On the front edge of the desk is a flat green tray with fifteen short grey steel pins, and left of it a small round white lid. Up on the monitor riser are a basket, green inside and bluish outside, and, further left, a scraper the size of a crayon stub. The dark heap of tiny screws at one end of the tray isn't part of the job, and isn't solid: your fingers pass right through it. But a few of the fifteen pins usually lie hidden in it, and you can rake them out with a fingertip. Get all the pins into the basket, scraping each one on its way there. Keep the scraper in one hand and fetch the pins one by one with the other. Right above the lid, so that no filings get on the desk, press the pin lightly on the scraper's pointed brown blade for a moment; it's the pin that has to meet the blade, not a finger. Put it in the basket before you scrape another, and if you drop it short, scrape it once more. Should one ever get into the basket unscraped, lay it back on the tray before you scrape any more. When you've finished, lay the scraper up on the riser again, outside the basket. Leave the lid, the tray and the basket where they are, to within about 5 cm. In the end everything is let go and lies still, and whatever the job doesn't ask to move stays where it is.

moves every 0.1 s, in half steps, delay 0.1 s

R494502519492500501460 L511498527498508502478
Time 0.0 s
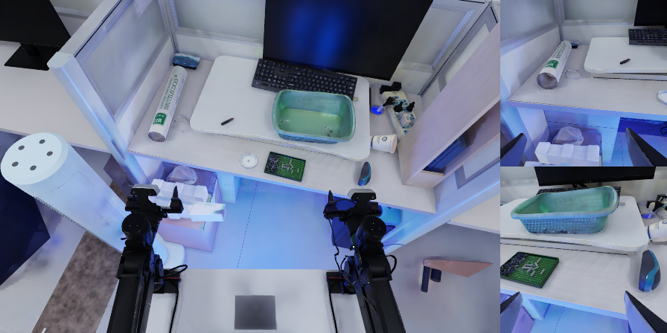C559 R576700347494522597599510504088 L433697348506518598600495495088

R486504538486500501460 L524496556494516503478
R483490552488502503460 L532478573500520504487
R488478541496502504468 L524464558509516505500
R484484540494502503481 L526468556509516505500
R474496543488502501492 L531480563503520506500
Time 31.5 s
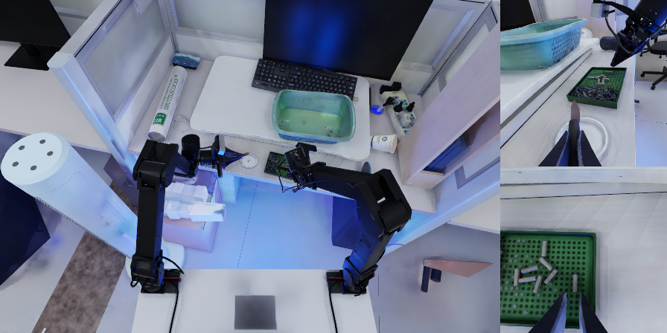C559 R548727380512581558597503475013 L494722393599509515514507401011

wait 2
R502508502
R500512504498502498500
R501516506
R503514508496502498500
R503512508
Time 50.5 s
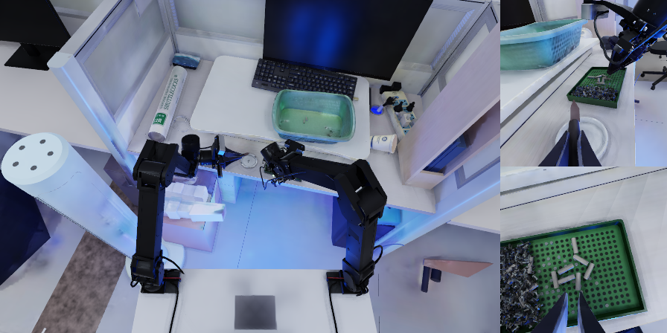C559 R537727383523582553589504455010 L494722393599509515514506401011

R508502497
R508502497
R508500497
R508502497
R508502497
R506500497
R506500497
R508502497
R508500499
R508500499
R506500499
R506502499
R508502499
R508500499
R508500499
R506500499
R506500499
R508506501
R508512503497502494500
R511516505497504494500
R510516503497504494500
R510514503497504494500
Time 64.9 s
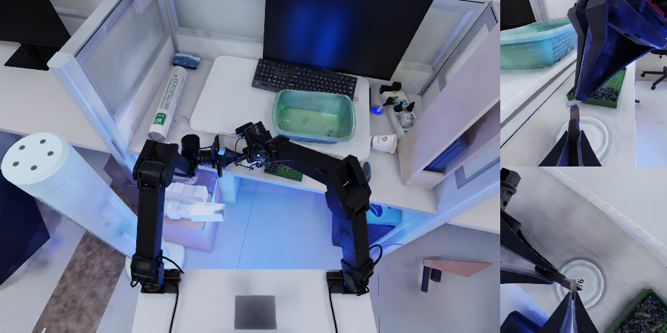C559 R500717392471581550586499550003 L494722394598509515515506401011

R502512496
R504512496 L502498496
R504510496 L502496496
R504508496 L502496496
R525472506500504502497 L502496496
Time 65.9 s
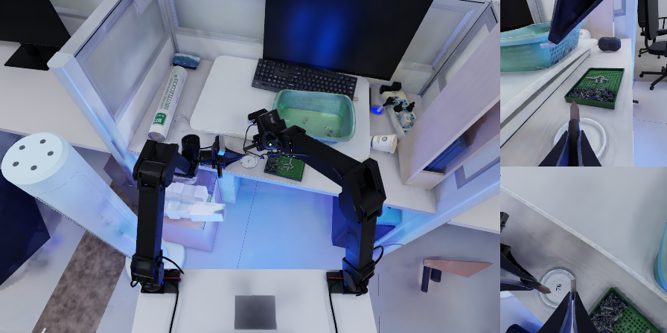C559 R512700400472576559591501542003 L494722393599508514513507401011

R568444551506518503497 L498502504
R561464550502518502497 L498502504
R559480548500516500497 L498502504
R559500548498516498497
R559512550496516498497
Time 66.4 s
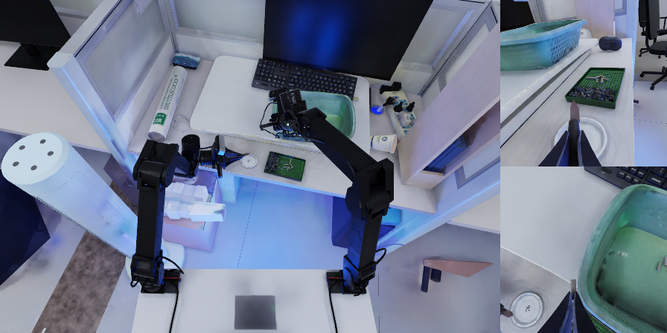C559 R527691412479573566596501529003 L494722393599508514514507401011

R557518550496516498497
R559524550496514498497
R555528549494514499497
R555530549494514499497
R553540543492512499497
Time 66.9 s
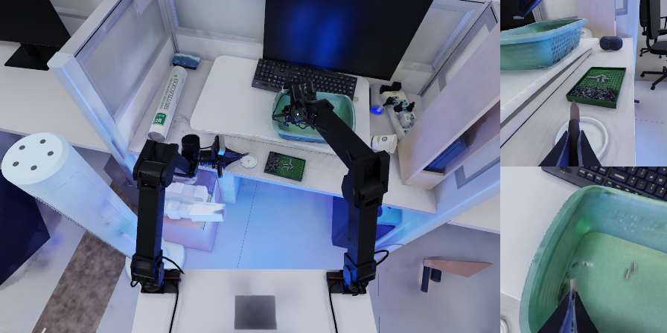C559 R540696424488575565598500518003 L494722393599509515514507401011

R550546539492512499497
R544546536492510497497
R529530523494508499497
R520530514494506499497
R515530511494504499497
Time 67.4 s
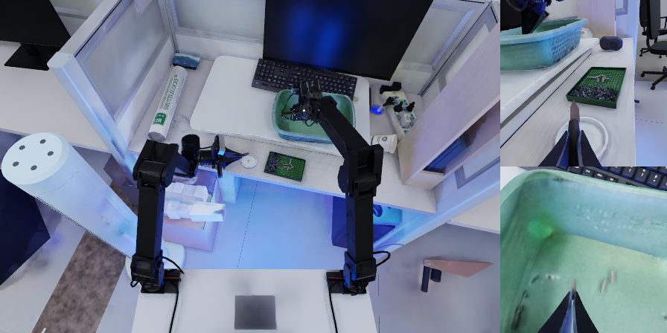C559 R548705431493579562599500511003 L494722393599509515514507401011

R515534509494504499497
R513530507494504499497
R513520509
R511516507
R511514505498504500497
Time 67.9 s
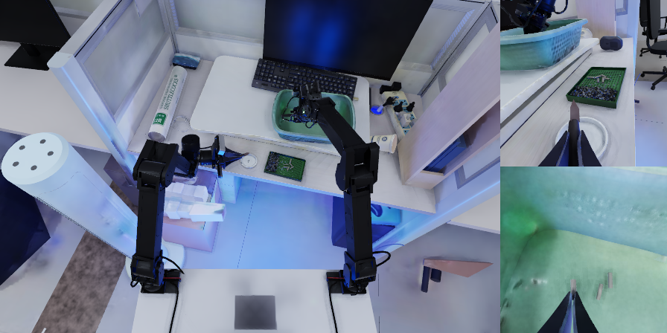C559 R550712432495581558599499510003 L494722393599509515514507401011

R509514507498502500497
R511516507496504498497
R509516505
R508510501
R508504501
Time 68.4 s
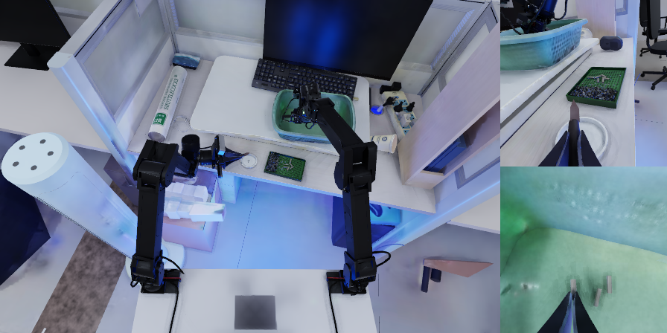C559 R551715433496582557600499509003 L494722393599509515514507401011

R508502501
R506502501
R506500501
R506502501
R506502501
R506502501
R506502501
R506502501
R506500501
R506500501
R506502501
R506502499
R508502499
R506502501
R506502501
R506502501
R506502499
R506502499
R506500499
R506500499
R506500499
R504502500
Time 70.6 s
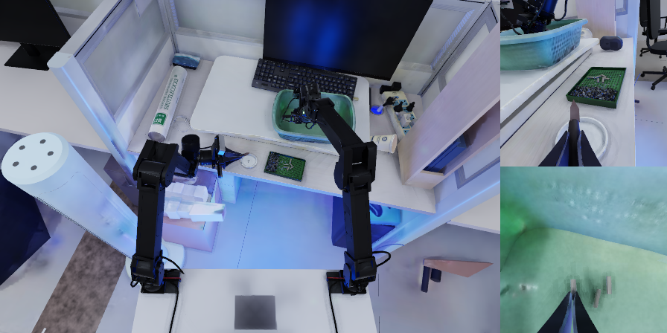C559 R551715434496582557600499509003 L494722393599509515514507401011

hold
hold
hold
R500498500500500500520
R500496500500500500520
R499458492512492501515
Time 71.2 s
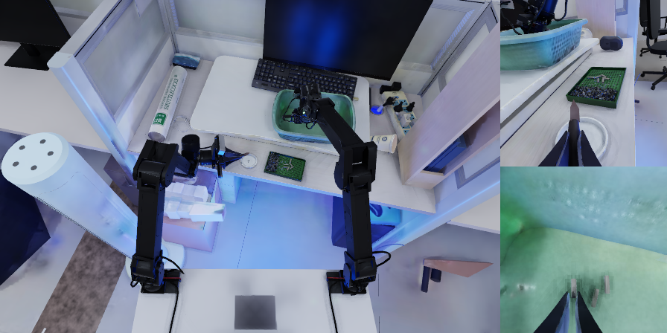C559 R551715433496582557600499508020 L494722393599509515514507401011

R496416484526484501500
R488388465536476502500
R481386452540472502500
R480422438532472501500
R482448438526474501500
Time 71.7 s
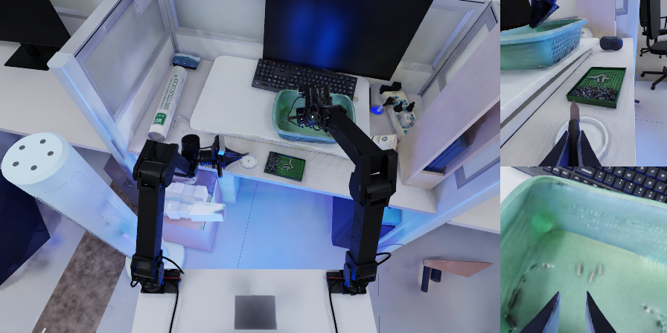C559 R551697422487569571598496521022 L494722393599509515514507401011

R478460438522476502500
R477468436522476502500
R477472432521476504500
R479478432521476504500
R479496436516476502500
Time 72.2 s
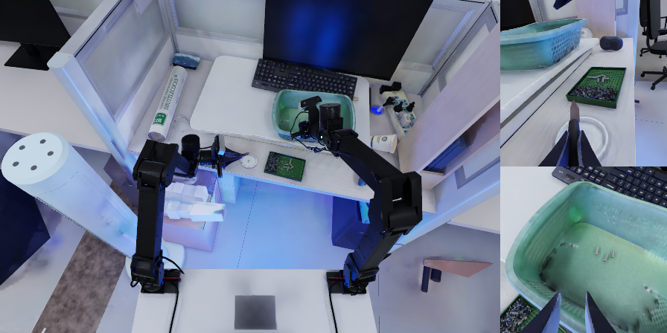C559 R549693405474559576593494536022 L494722393599509515514507401011

R480514438514476503500
R480524440512478503500
R481536454508480503500
R483546468504482502500
R485558473500484502500
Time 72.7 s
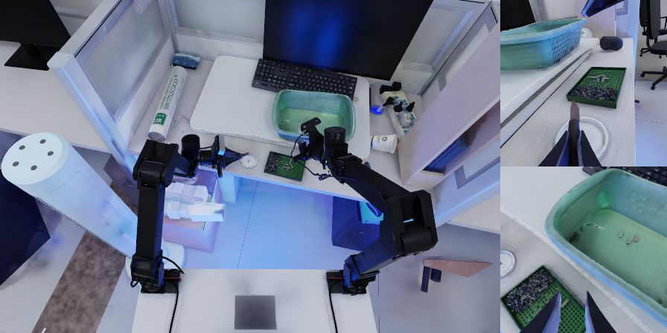C559 R546701392463556574587493548022 L494722393599509515514507401011

R488564477496486500500
R490568481492486501500
R490562485492488503500
R493540491496490502500
R491532493498492502500
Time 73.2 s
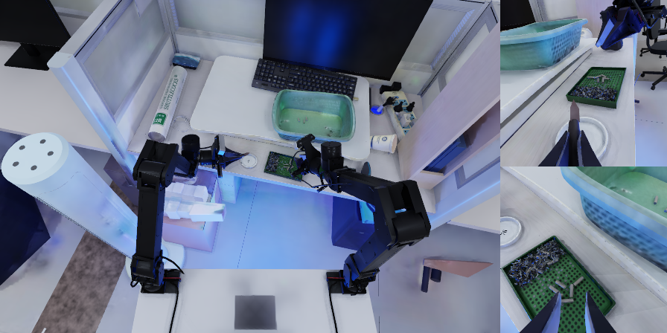C559 R545717387458561567584498555022 L494722393599509515514507401011

R491530495498492500500
R493534491494494501500
R493526493496494502500
R493520495496494502500
R494516497
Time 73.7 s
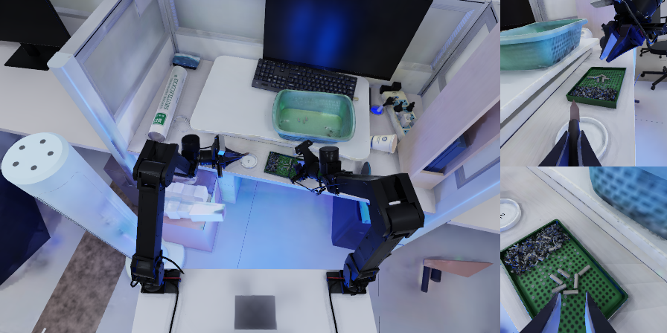C559 R544724385456563564582500557022 L494722393599509515514507401011

R494514497
R494514497498496500500
R493514495
R493514495498494502500
R494510497
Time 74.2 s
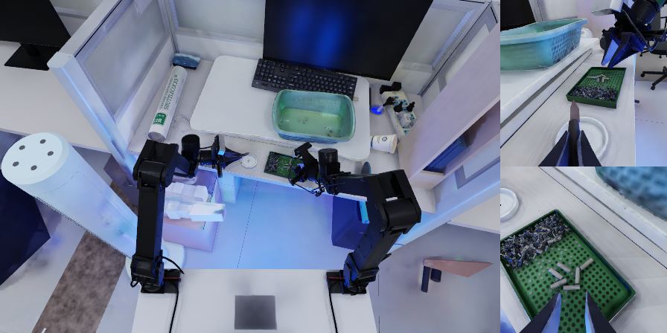C559 R544727385456565562582501557022 L494722393599509515514507401011

R492504497
R494500499
R494500499
R494500499
R494500499
R494500499
R494500499
R494500499
R494498499
R494500499
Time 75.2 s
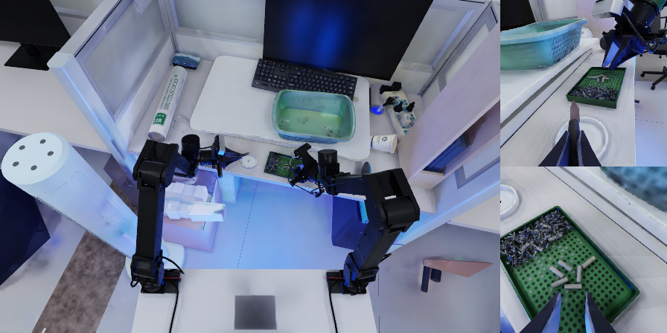C559 R544727384455565562581501558022 L494722393599509515514507401011

R496500498
hold
hold
hold
hold
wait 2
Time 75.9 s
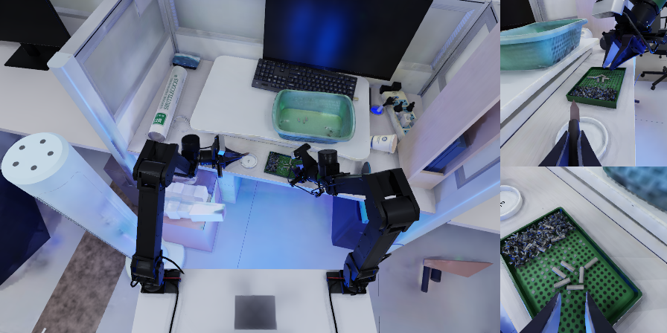C559 R543727384454564561581501559022 L494722393599509515514507401011

hold
hold
R500506500498500498500
R500512500496500498500
R500514502
R498514504496500498500
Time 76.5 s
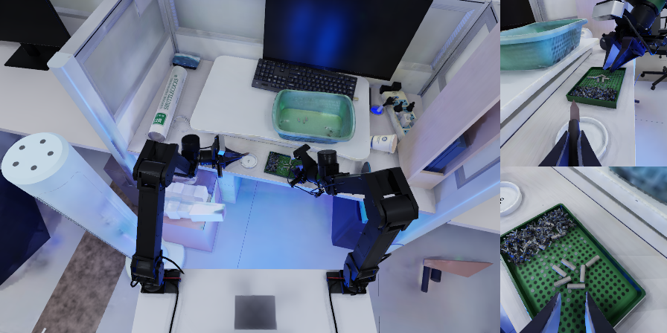C559 R543729384454566560581502559022 L494722393599509515514507401011

R497512506
R497512506496500498500
R497510506
R500510502
R500500500500500500500
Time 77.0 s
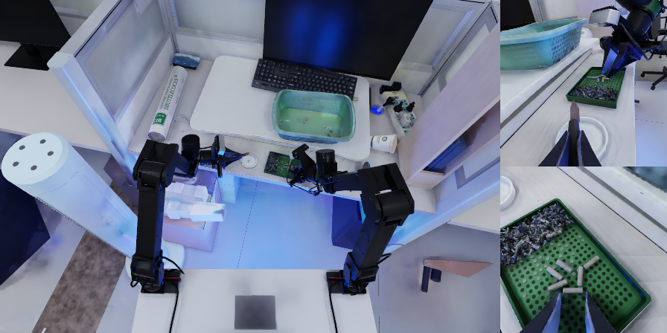C559 R543731386454566559581503559022 L494722393599509515514507401011

R500500500
hold
hold
R496500500
R492500505500498500500
R494500505
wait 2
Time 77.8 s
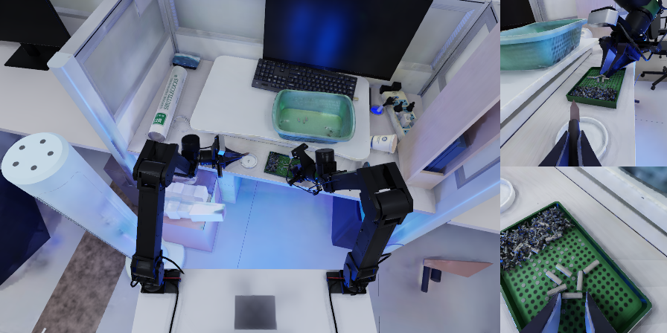C559 R543731386454566559580503560022 L494722393599509515514507401011

hold
R498500500500500500478
R498500500500500500478
R500500500500500500485
R500500500500500500485
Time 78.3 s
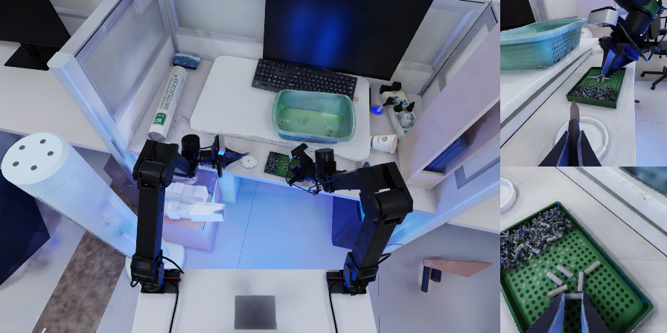C559 R542731386454566559580503560016 L494722393599509515514507401011

R500500500500500500485
R504482496498502498490
R507464491
R469442495493496491490
R428432501488490485490
R415448499484488482490
R431474495482494482490
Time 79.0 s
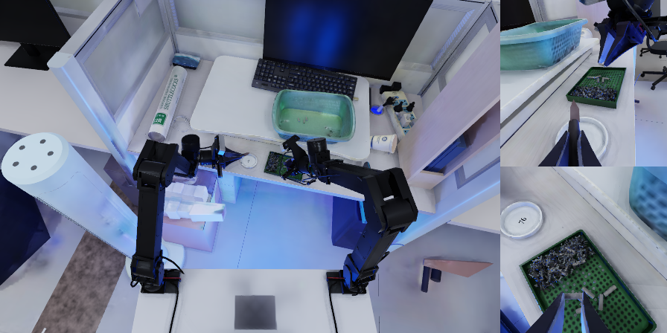C559 R530718386454572552575500566016 L494722393599509515514507401011

R441488494480496480490
R465496496484500486490
R460492498487500487490
R448492505487500487490
R438486506489498487490
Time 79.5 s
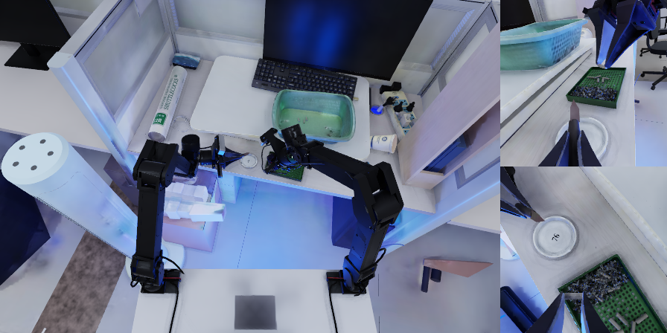C559 R516715387460582541572500569016 L494722393599509515514507401011

R456492500491500489490
R471498509493502491490
R476500517495504492490
R476498519497504494490
R479498514
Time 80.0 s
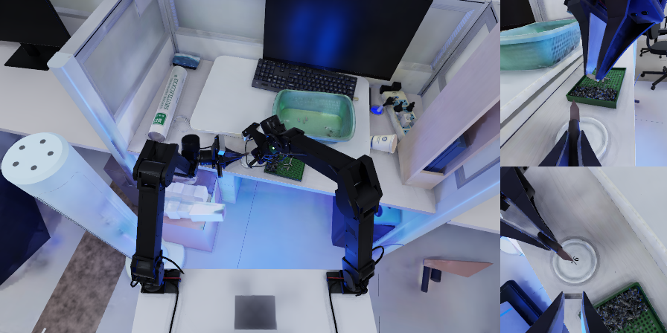C559 R506714389463586536570500571016 L494722393599509515514507401011

R485498512
R489498511
R491496511
R491496511500502496490
R491498509
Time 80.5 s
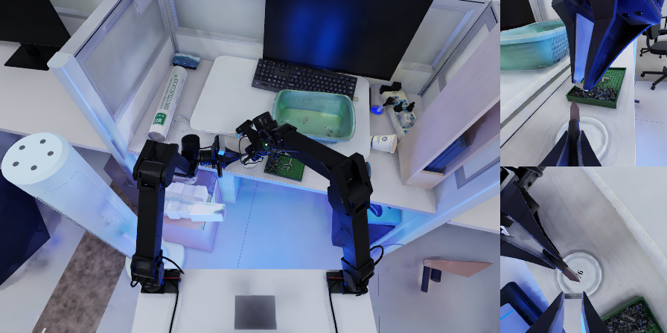C559 R502714392464586536570500571016 L494722393599509515514507401011

R493498509
R497500506
R500498504
R504498504
R504498504
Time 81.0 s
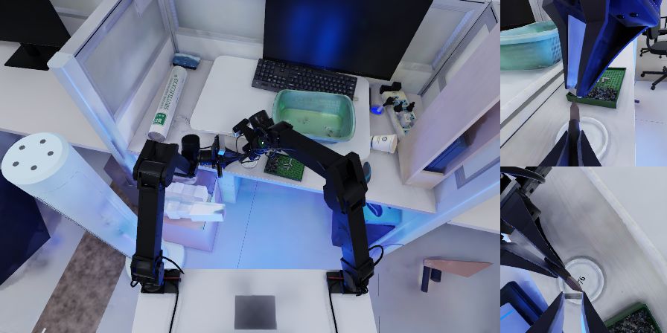C559 R500714392464587535570500571016 L494722393599509515514507401011

R504496504
R504496504
R504496504
R504498504
R504496504
R502498504
R502498502
R502498502
R502498502
R502498502
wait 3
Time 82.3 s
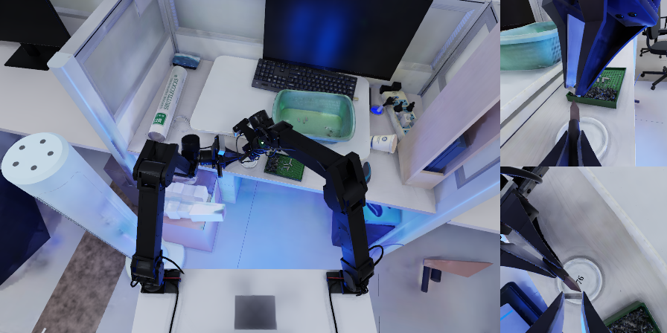C559 R501714393465587536571499570016 L494722393599509515514507401011

hold
R498502504
R495506507
R493510507
R496514502
R498514502
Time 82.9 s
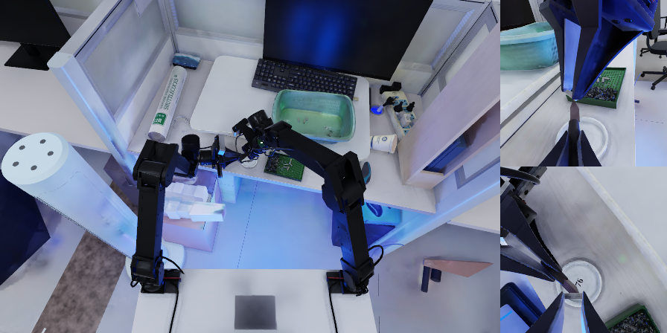C559 R500715393466587535571499570016 L494722393599509515514507401011

R500516502
R500516500
R500516500
R502518498
R504520498
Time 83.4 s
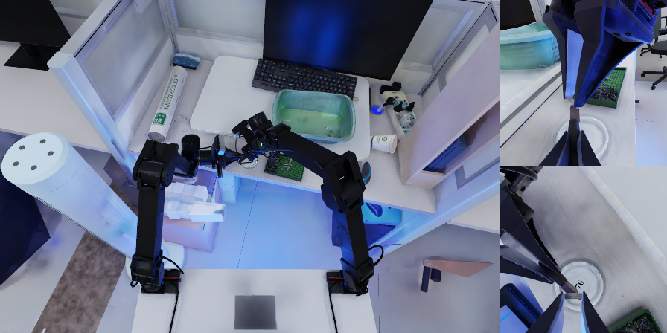C559 R500717394465586537571499570016 L494723394598509516515506401011

R505522493 L502496496
R500500500500500500490 L504494496
R500500500 L504492496
L504492496
R500504500 L504496496
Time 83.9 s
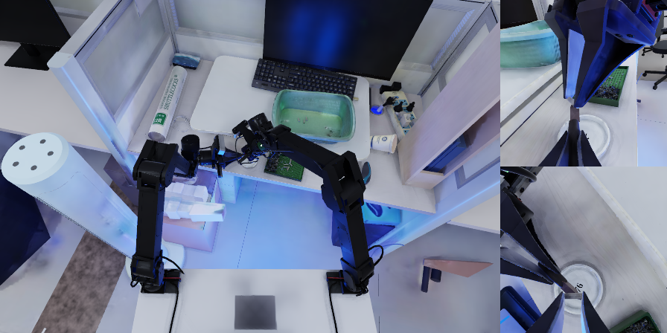C559 R499718394465586537571499570016 L494723394598509516516506401011

R500504500 L504496496
R500506500 L504496496
R500506500 L502498496
R502510498 L504498496
R502516498 L503498494
R502514498 L502498496
R502512496 L503496494
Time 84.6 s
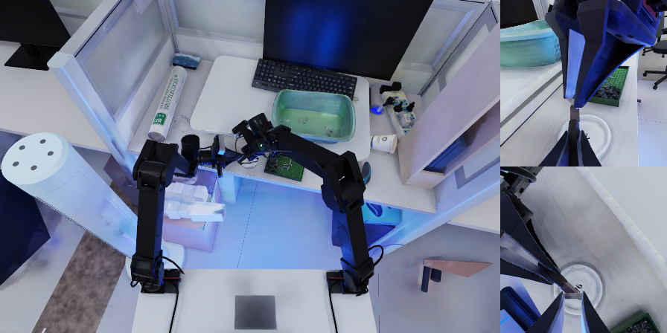C559 R499718394464585538571498570016 L494723394598510517516506401011

R502512496 L503494494
R502510496 L503494494
R524466500502512502490 L503494494
R545424503507524505490 L503494494
R565398522511534509490
R573396541515540513490 L498502504
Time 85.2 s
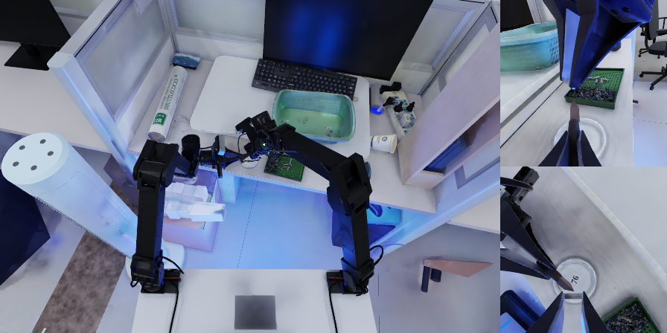C559 R505706395466583545578498562016 L494722393599508514513507401011

R582420550513542509490 L498502504
R582428556513542509490 L498502504
R576450555509538507490 L498502502
R568468551507534507490 L498502502
R563482548505530506490 L498502504
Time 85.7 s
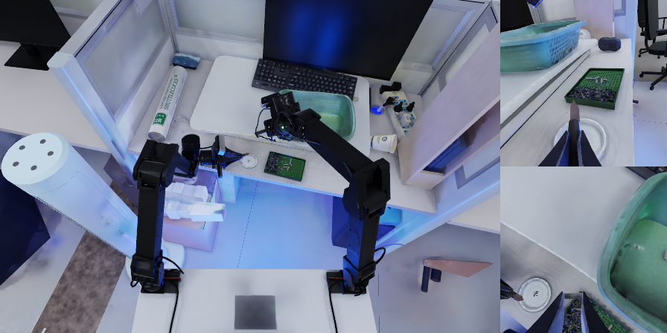C559 R523692408479576561594499534016 L494722393599508514513507401011

R563498548502528502490 L498504502
R563512548498528502490 L498504502
R563520548496528500490 L498504502
R546514534498520500490 L498504502
R543518532498518500490 L498502502
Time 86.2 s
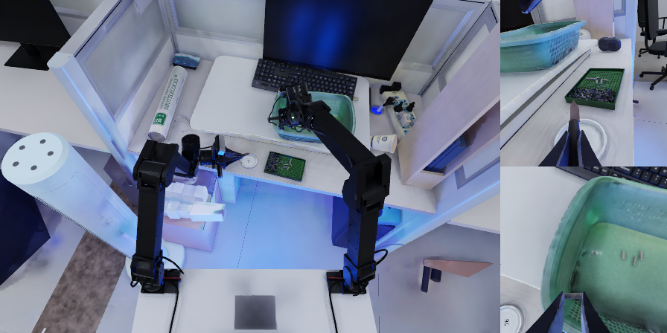C559 R537694418491576564599500514016 L494722393599508514513507401011

R550526537498520500490 L498502502
R559534542496524500490
R549524531498520500490
R543528528498518500490
R547536529496518498490
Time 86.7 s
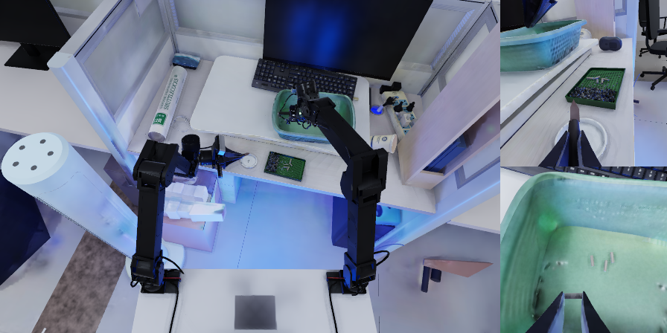C559 R547699425500578563600501499016 L494722393599508514514507401011

R551546531494518499490
R547536523496516498490
R538528518496512498490
R532526515498510498490
R527528509496508498490
